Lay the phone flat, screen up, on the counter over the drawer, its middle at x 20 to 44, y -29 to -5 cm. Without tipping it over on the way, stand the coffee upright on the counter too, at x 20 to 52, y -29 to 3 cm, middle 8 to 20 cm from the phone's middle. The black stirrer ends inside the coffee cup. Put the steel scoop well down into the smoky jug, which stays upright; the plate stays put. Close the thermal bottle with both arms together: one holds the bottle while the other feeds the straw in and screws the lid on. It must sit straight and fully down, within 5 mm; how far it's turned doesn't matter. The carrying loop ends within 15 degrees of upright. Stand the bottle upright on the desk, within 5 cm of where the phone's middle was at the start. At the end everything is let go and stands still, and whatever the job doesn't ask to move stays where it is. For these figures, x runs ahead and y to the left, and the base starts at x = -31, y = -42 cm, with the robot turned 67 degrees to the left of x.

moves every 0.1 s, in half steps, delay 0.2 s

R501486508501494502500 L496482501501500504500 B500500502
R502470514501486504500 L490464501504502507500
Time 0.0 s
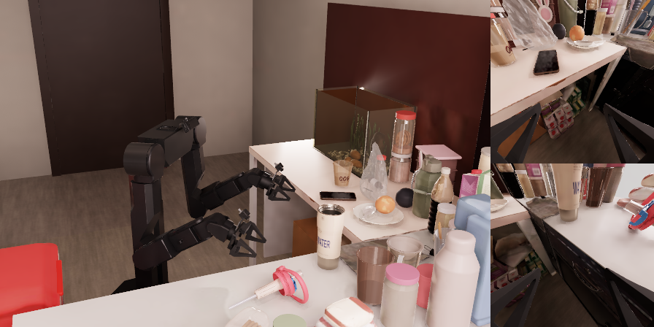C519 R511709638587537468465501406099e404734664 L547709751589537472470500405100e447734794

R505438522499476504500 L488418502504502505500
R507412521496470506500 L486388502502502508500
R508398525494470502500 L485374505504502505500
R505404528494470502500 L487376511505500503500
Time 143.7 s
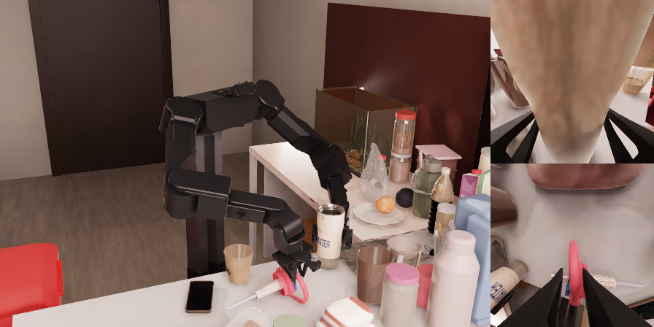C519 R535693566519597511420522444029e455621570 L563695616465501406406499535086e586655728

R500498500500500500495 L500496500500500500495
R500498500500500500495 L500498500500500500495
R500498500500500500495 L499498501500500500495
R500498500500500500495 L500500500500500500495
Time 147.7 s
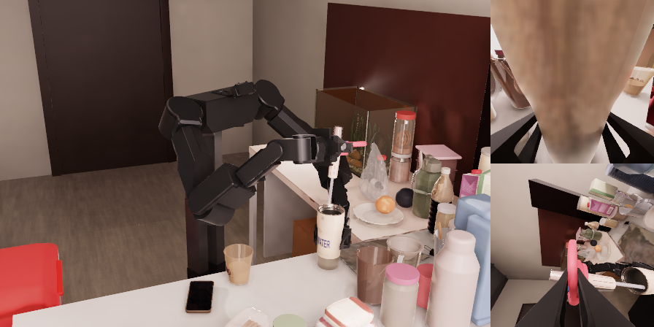C519 R568603598576512564505597475013e468639578 L564695616465501406406500535076e586655728

R495490527505494490490
R496492531505492490490e524534529
R496492528503492492490e524528526
R498486524505494493490
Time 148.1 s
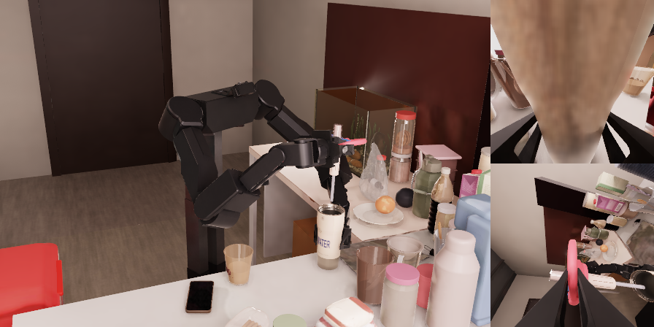C519 R568603601574506567510597480013e471644582 L564695616465501406406500535076e586655728

R494490514
R493488510
R493488510
R491488508
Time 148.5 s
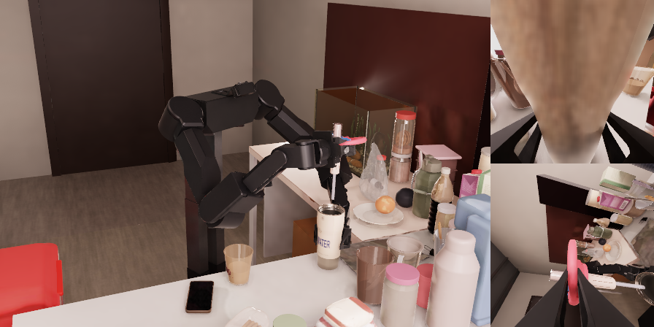C519 R569603603573503568512598482013e474648585 L564695616465501406406500535076e586655728

R493490507
R496494504
R498496504
hold
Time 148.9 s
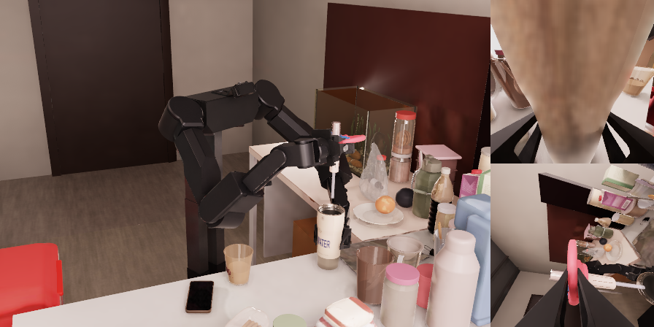C519 R568602604573503569513597482013e474648585 L564695616465501406406500535076e586655728

hold
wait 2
R499508499 L500500500500494500500
R500516497503500500490 L501498499500488500500
R500536497507500499490 L497498500499480501500
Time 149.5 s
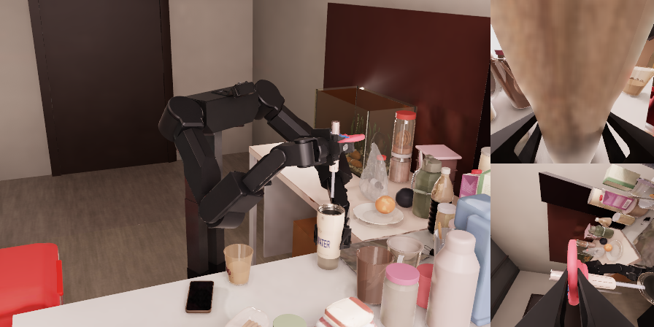C519 R568602604572502569514597482013e474648585 L564695616466501406406500534076e586655728

R502550496508500500490 L491496502498474504500
R502566496508500503490 L487496507498472504500
R504568496506500503490e488542528 L488496505498472504500
R507576493504502504490e488540528 L488496505498474504500
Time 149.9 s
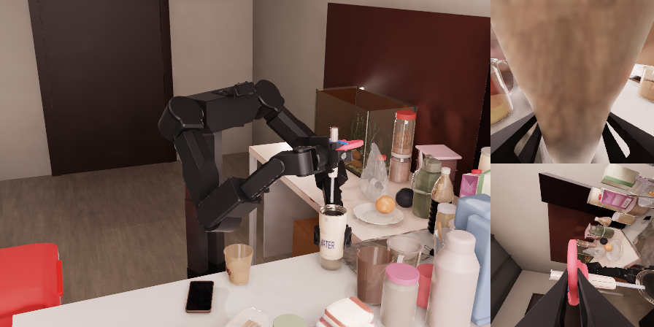C519 R567608604572499569516598484013e471653587 L567694615483502402402502517076e583659731

R510578496506502503490 L490496504498472504500
R509582498504502504490 L487496501498472504500
R509586498503500506490 L479498498496474504500
R510582499503500506490 L478498496496476504500e452546501
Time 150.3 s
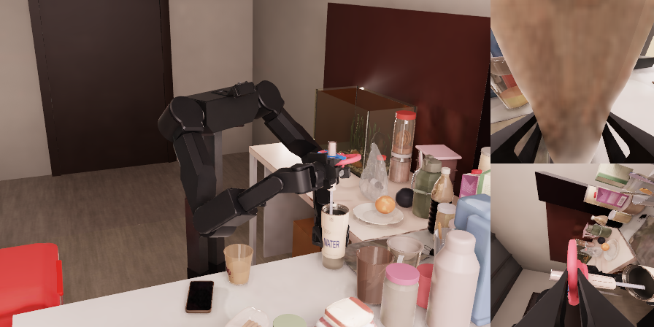C519 R567620603573498569517597485013e468660592 L569695616506502400400502494076e578664735

R511572500504500507490 L480498496497480506500e453540500
R510560502505500506490 L482498498498484507500
R510538502e492502500 L483498499498492504500
R508536503e492498497 L485498498497494503500
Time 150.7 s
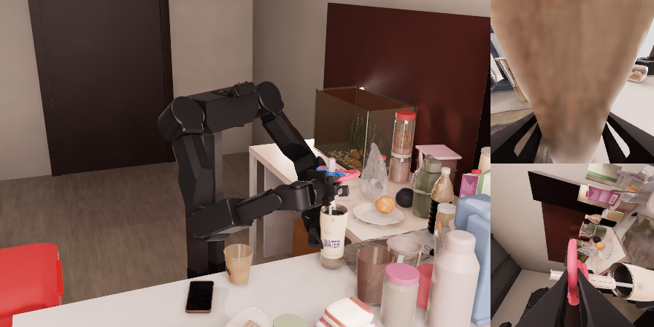C519 R567632603573498569517598486013e465665595 L569695616524501403403502476076e571671735

R504538502 L489498500497492503500
R502540490500502506490 L487498498498492504500
R502540487501502507490 L486498499498492504500
R502536490500502506490 L485498498497494503500
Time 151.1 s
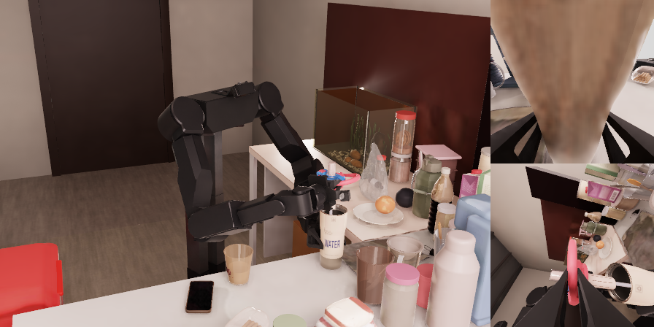C519 R568636605571496570518598487013e464666596 L569695616530501404404502470076e569673734

R503534492500502506490 L486498497497494503500
R503536494501502507490 L487498498500494503500
R503534494501502507490 L487498498
R502528496 L489498500497486503500
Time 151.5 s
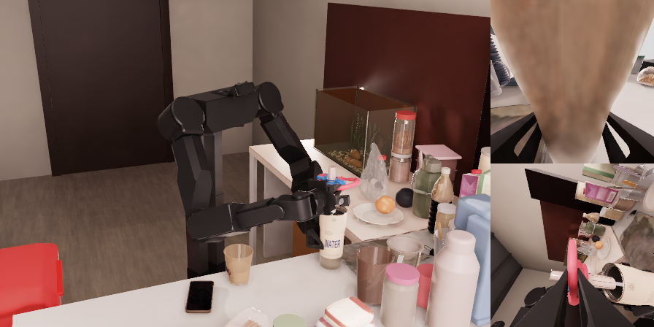C519 R568639604572496569518598487013e463666596 L569695616535501406406502465076e567675733

R503522494 L492498500497474503500
R503518494 L480500494497484506500
R503518494 L480500494
R502518496 L493500501
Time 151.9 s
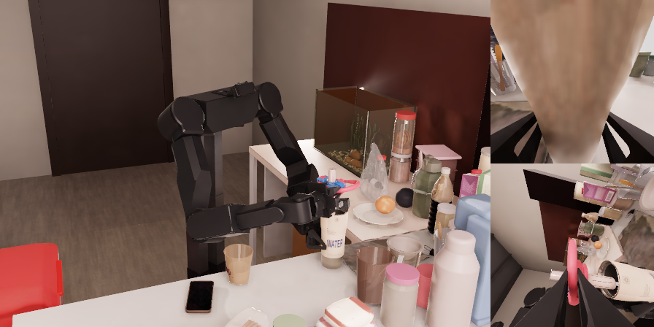C519 R568640604572496569517598488013e463667597 L570695617546501411411502454076e563678731

R502518496 L497500503
R502514496
R500510497 L496500501
R500504497
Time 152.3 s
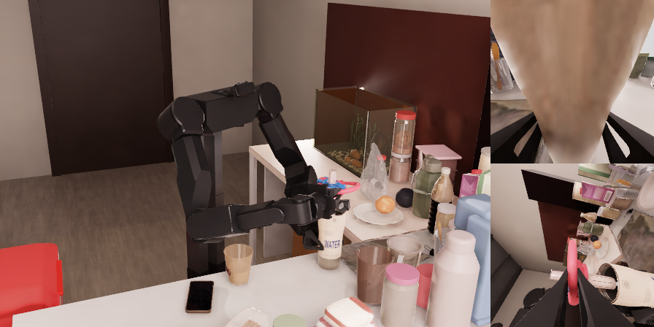C519 R568642604572497569516598487013e463667597 L568695616546501411411501454076e561679730

Re496494493 L496500501
L496500501
L496500498
R501492501 L496500498
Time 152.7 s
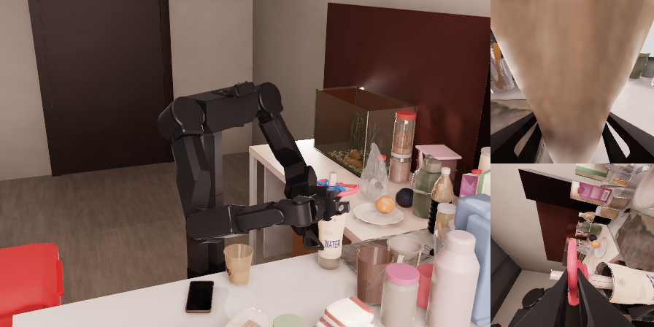C519 R568644604572499569514598487013e462667596 L569695616547501411411501453076e561679730

R501492501 L496500498
R501494501
R501496501
hold
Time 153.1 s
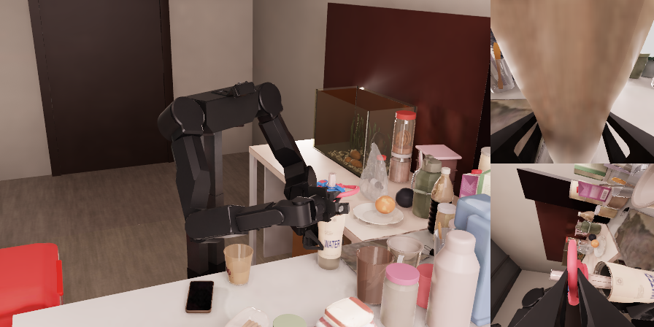C519 R568644604572499569514598487013e462667596 L568695616547501412412501453076e561679731

hold
R503512500497500500490
R507528499496500501490
R507538496
R506536497
R501532499
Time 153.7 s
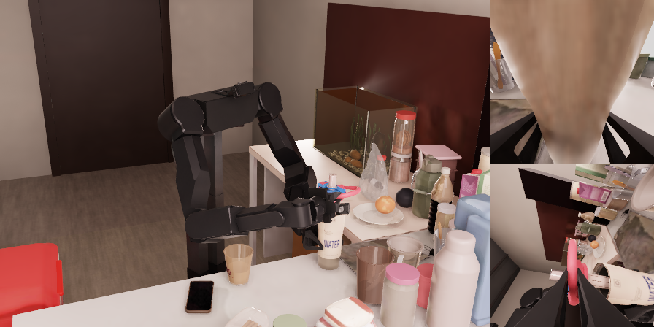C519 R568645603572499569515598485013e462667596 L568695616547501412412501453076e561679730

R500532503e493500498
R501530504e494498497
R500528503
R497524494
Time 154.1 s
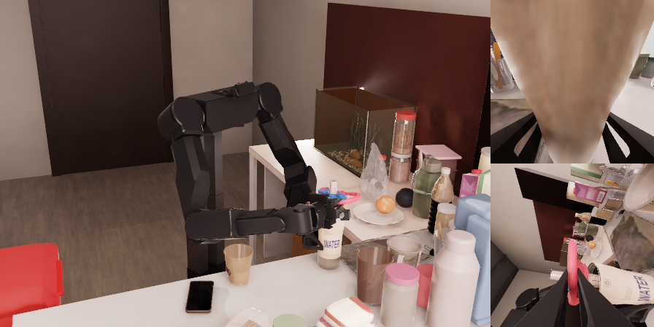C519 R569650604572500569515598485013e462667596 L568695616547501412412501453076e561679730

R496524496
R496524498
R497524497
R499524499
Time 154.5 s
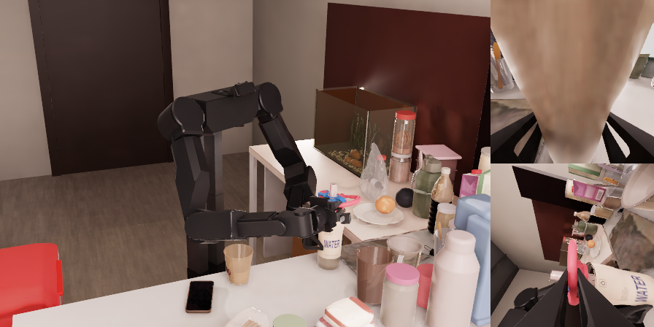C519 R569652604572499569515598485013e462667597 L568695616547501412412500453076e561679730

R500524500
R499520501
R499524501
R499528501
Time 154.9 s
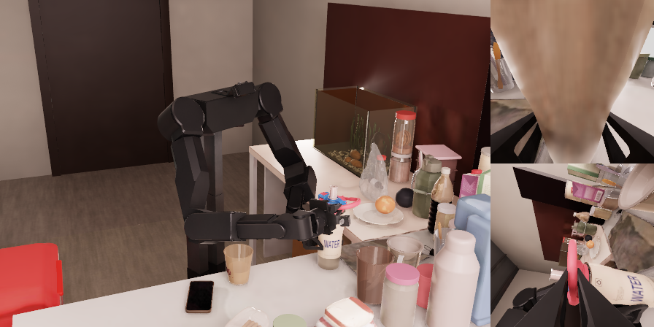C519 R569654603572499569516598485013e461668597 L568695616547501412412500453076e561679730

R499530501e494498497
R499530501e493498495
R497526506500498506490
R497522500500498506490
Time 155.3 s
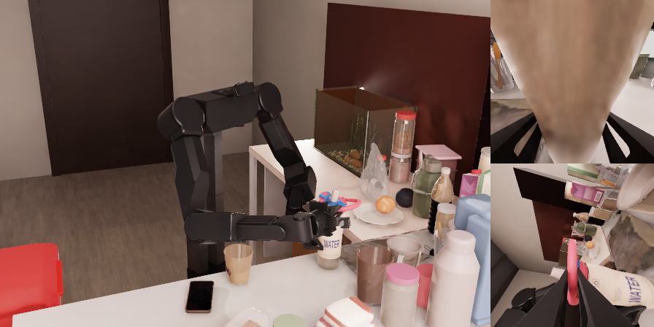C519 R569655603573498569517597485013e461668597 L568695616547501412412500453076e561679730

R497522500498500507490
R497522500498500507490
R496520501500498506490
R497518500
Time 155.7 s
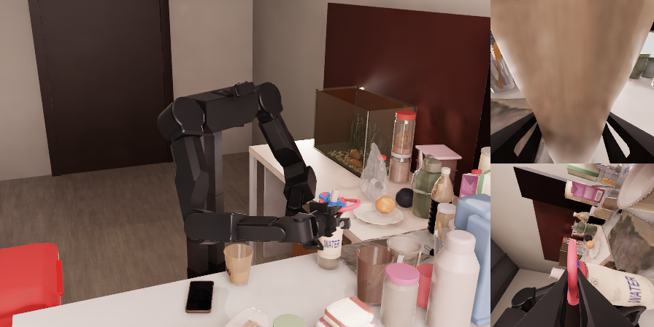C519 R569656603572498569517597485013e461667597 L568695616547501412412500453076e561679730

R497518500
R497516500
R497514500
R499512501
R499510501
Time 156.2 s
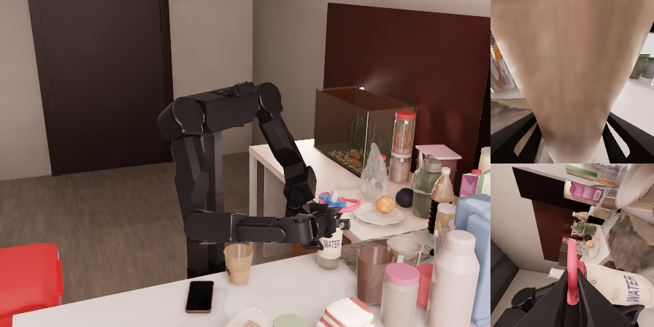C519 R569656603572498569516598486013e461667597 L568695616547501412412500453076e561679730

R499510501
R499512496498504504490
R500512492500506503490
R495512494500510503490
R490512495500514503490
R483510499499514501490
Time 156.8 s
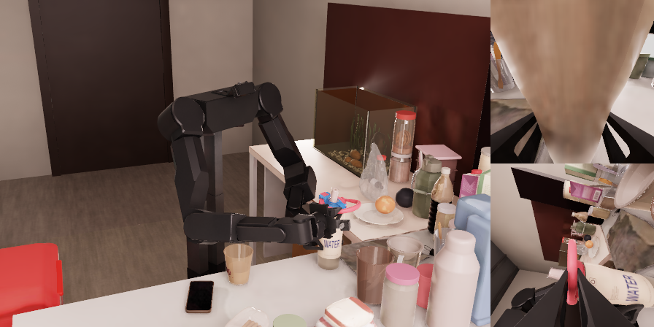C519 R570657603573499568515598486013e461668597 L568695616547501412412500453076e561679730

R483508499499514501490
R482506501499514501490
R482506501499516501490
R484506501499510501490
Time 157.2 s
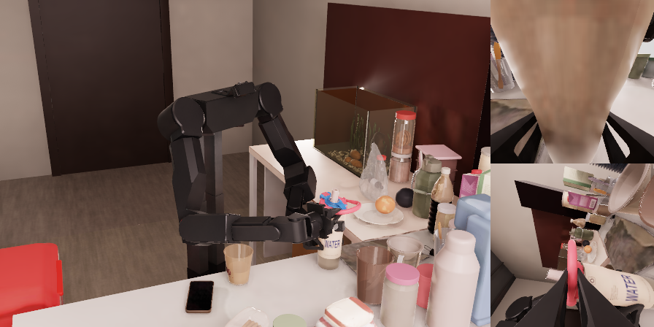C519 R568657602580499560513598485013e457670598 L568695616547501412412500453076e561679730

R490506501
R493506498
R493506498
R493506498
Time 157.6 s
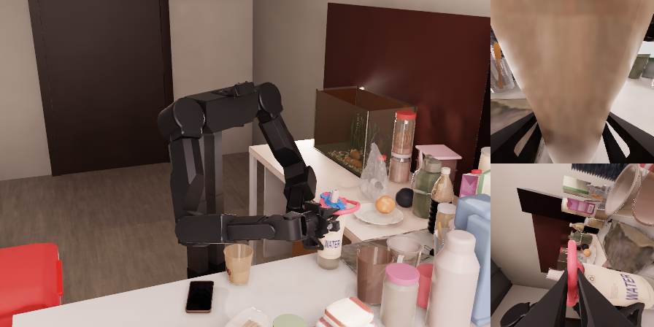C519 R567657602583499556512598484013e454671599 L568695616547501412412500453076e561679730

R493506498
R494506500
R494506500
R496496498
R496488498
R496470498499498499490
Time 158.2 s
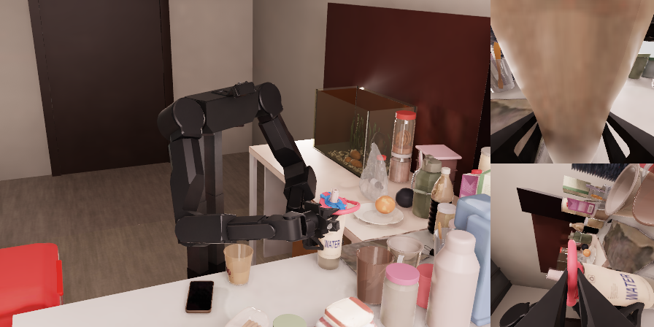C519 R567657602583499556512598484013e454671599 L568695616547501412412500453076e561679730

R497452497
R504436499496490496490
R508424500496482493490
R518414499496478490490
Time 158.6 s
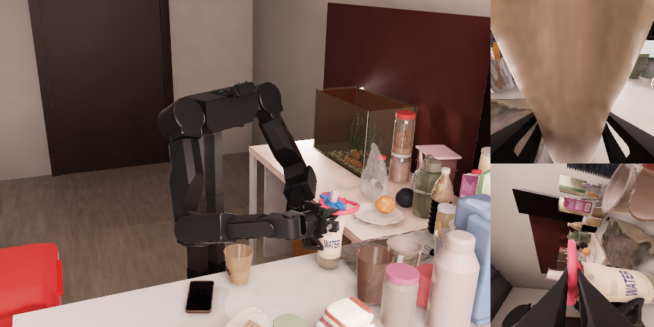C519 R567658603582503557507599485013e454670598 L568695616546501411411500454076e561679730

R524424497499476493490
R520450495500486494490
R514466495500498494490
R508478506
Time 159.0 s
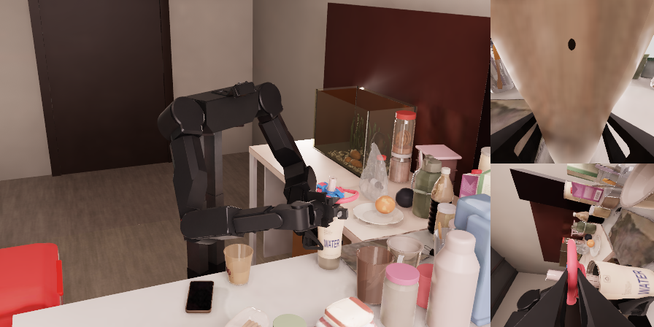C519 R568648603573503569511598484013e459665593 L568694616546501411411500454076e561679730

R508476506502500493490
R508476506502500493490
R507476507500498494490
R505480506
